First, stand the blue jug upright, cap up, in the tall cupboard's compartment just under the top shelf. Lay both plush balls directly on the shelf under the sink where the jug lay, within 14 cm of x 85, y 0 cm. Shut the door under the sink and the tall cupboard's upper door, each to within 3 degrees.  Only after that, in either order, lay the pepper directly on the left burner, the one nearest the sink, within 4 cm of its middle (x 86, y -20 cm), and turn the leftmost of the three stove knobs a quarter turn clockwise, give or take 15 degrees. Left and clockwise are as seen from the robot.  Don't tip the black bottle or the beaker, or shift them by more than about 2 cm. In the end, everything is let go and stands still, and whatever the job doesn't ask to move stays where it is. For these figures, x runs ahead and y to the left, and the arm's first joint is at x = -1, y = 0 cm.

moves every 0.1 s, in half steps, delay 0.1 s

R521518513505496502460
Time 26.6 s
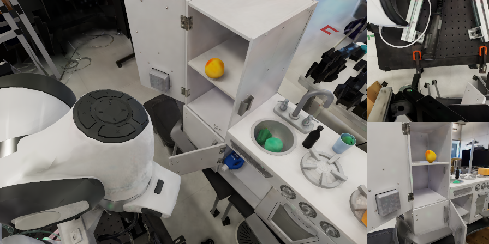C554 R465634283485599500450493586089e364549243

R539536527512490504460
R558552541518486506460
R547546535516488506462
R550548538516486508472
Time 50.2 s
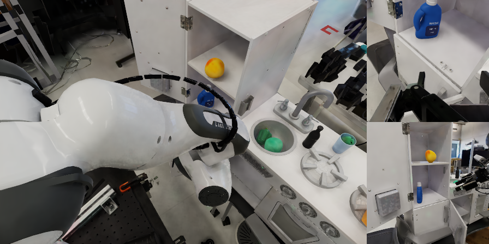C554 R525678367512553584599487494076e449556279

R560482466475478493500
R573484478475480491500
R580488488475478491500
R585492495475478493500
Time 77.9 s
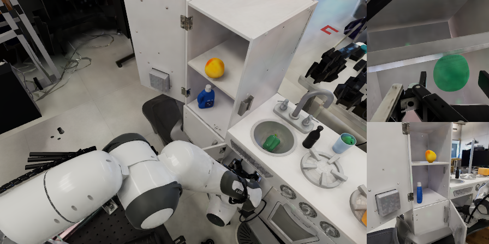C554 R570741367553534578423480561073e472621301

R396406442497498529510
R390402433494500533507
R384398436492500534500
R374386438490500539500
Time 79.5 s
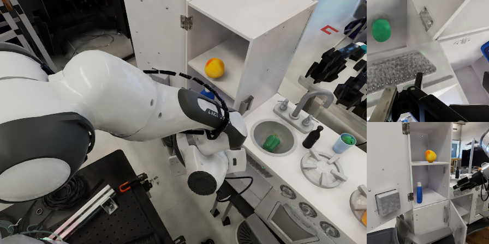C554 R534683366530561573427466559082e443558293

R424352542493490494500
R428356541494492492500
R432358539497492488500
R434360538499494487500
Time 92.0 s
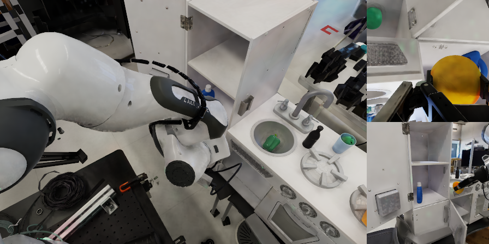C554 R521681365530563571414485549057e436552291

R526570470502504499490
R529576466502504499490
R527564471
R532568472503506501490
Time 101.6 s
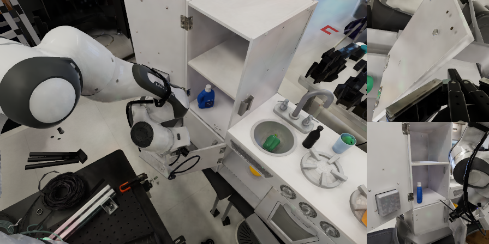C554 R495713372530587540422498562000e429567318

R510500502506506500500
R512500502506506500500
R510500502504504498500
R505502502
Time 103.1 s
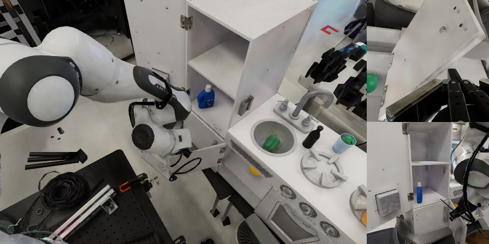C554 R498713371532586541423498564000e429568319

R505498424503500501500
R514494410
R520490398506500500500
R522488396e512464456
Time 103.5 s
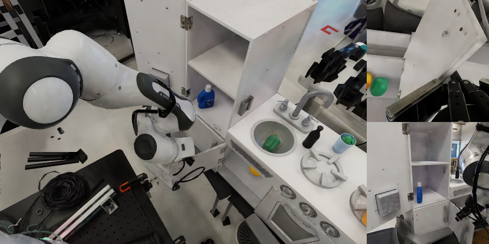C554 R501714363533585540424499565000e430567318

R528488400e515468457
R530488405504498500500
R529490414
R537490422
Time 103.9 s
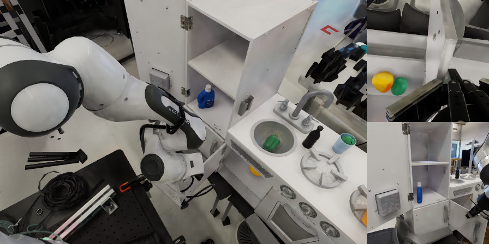C554 R509714349536584541424500566000e433565314

R545490425
R543490437505498502500
R552492444505500502500
R561494453505500502500
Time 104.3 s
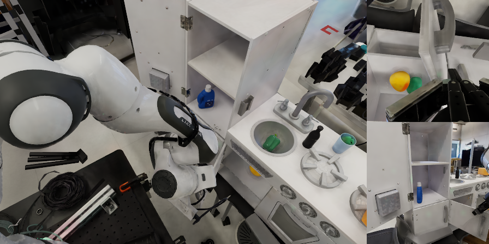C554 R518713339536583542424501565000e438565310

R560496462
R575500471
R584504478503502503500
R576506484
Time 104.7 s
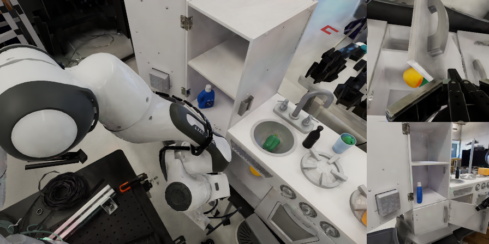C554 R528712333537582543424500565000e442566307

R581510492503502501500
R586510499
R581510503
R586510510503502503500
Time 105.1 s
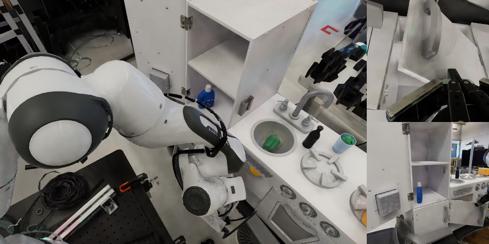C554 R540711332538581544424501565000e447569307

R587510516
R582512520503502501500
R575512523
R562512524
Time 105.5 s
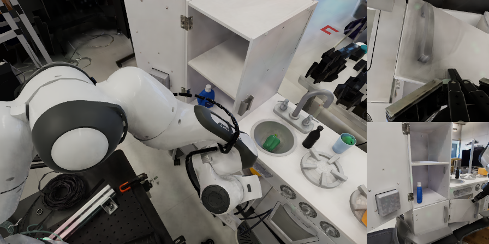C554 R551711334539580545424501565000e452575308

R552512522
R539510516
R533508512502502504500
R525508509
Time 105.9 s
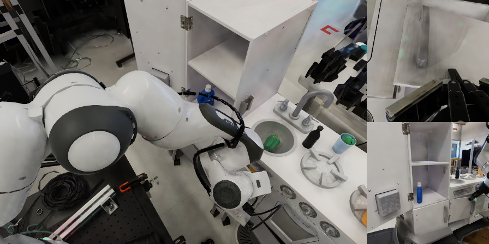C554 R558712337540580545424501565000e454579309

R523506508
R520506507
R521504509
R521504509
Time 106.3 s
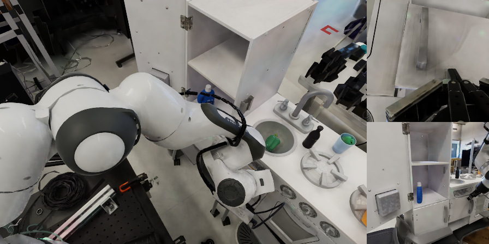C554 R561712339540580545424501565000e455581309

R518504508
R512504504
R512502504
R512500504
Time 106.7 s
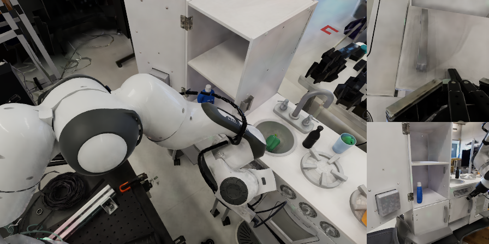C554 R562713339540580545424501565000e456582310

R512500504
R512500504
R510500504
R510498504
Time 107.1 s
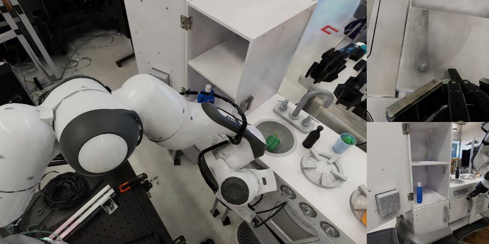C554 R562713339539580545424500565000e456583310

R511498506
R509498507
R509498507
R509498507
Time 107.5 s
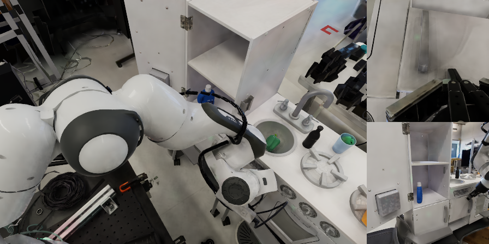C554 R562713339539581545424500566000e456582310

R484486494
R461474479
R456474477
R421448487503500507500
R392426500503500512500
R364404522503500518500
R379418522502498516500
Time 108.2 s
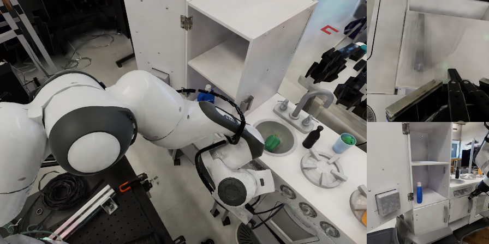C554 R558709338537581545425498566000e453577308

R369412529501498517500
R361412530500500520500
R349406533499500524500
R374424520500500520500
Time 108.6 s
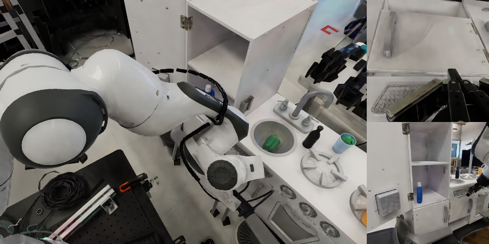C554 R545698345531583547425491565000e444566305

R372420521501500519500
R367418519501500519500
R356410523500500522500
R346400532501500523500
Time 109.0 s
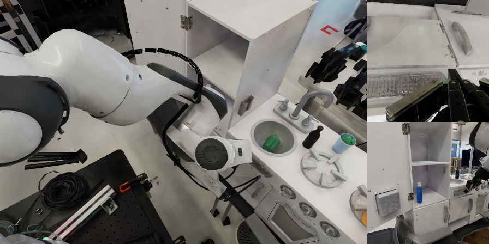C554 R531687352523585548425484564000e434556301

R375422517501502517500
R376426519500502515500
R374428520500502515500
R376434526498502512500
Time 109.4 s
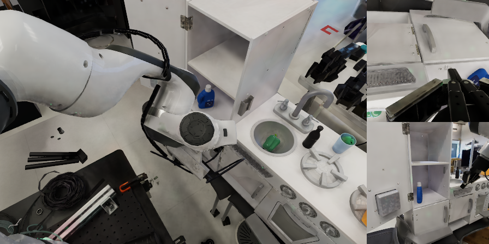C554 R516675360516586548427477564000e424548294

R380438530499502509500
R387444530499504507500
R412462513498504505500
R419468514
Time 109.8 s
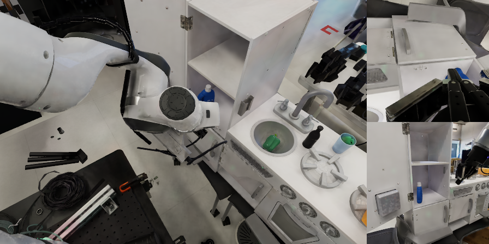C554 R503666368512587548428474565000e417543287

R420470520
R415466529498504501500
R425472523
R423472528
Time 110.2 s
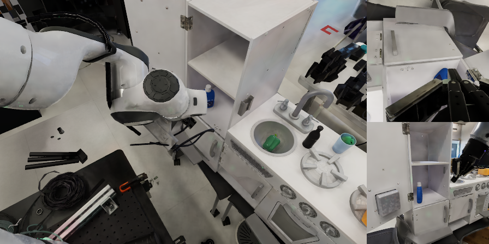C554 R495662374512588547429474566000e413542284

R422472530499504498500
R416468537
R426476526
R425474529501504497500
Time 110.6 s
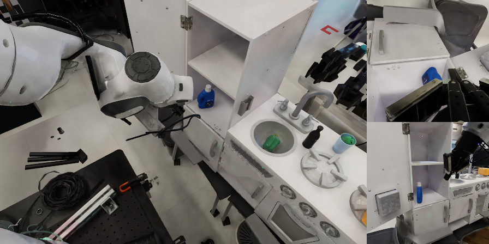C554 R486658382513588546430476567000e411541282

R425474529
R420470536500504496500
R430476525
R427474528501504497500
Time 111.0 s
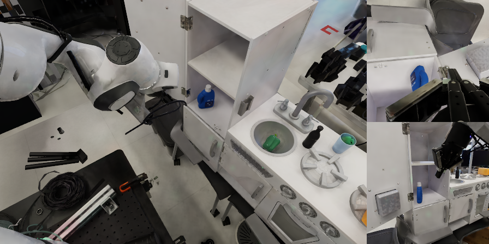C554 R478654390515588545431477568000e409540282

R428474530
R420470538499504498500
R434474530
R432472535500504500500
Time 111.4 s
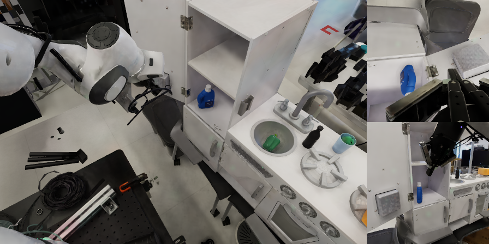C554 R470650396518588544431479570000e407540281

R434470538
R426468546497504499500
R436474533
R435474536
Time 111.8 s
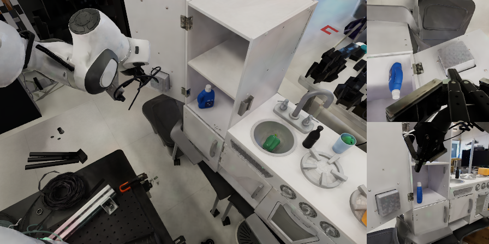C554 R462646404520587545432479571000e406540281

R436476540496504500500
R431472548497504497500
R442480537
R445482545497506497500
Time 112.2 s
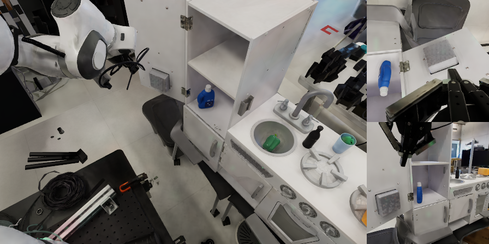C554 R453641411521587545433480572000e405540282

R449480549497506493500
R445474560498508490500
R453482548497506493500
R457478553499510487500
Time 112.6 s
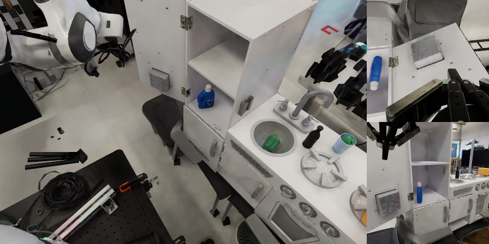C554 R446636419526586545434482573000e404541285

R464474558501512482500
R464466569504514479500
R468476554502510484500
R473468565505514476500
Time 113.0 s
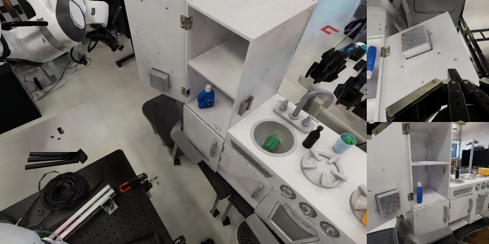C554 R441631428535582545437485576000e402542289

R480458576508518468500
R481446590512522460500
R479442600512524456500
R481440605514526455500
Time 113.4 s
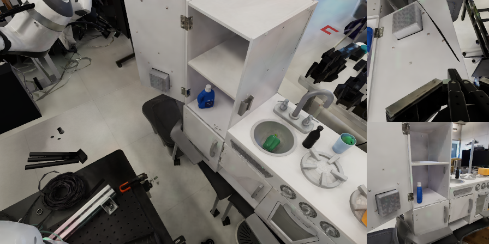C554 R439623438551573545441491581000e400545296

R484440608515526453500e471558603
R492446610516524454500e473568607
R499452607516522456500
R502466588512518467500
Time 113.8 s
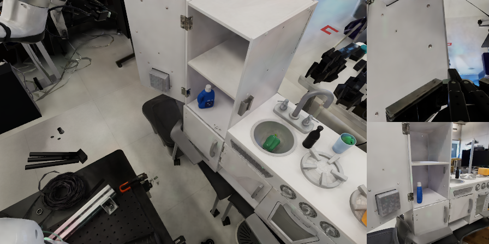C554 R437613452572556542450498587000e396551308

R520486574509514475500
R532502560506510482500
R542508550505508485500
R534508536502506488500
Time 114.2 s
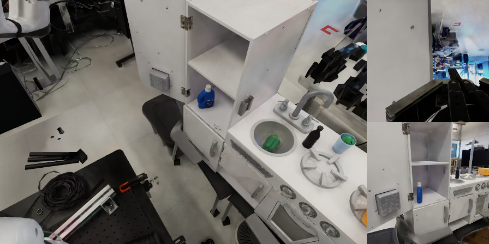C554 R441611462580544539456499590000e394560319

R529510527501502493500
R523512519
R521512513
R517512510
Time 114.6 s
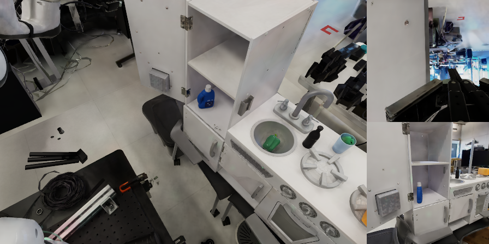C554 R447612466583541538459499591000e395564324

R514512512
R509512511
R507514512
R507514512
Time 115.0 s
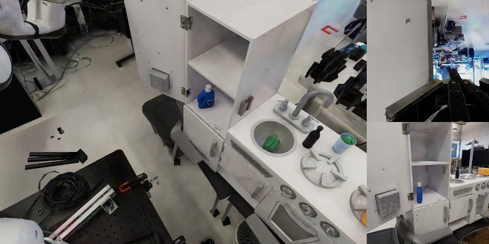C554 R450613466583541537460499592000e396565325

R503512512
R502510510
R499508507
R494508507
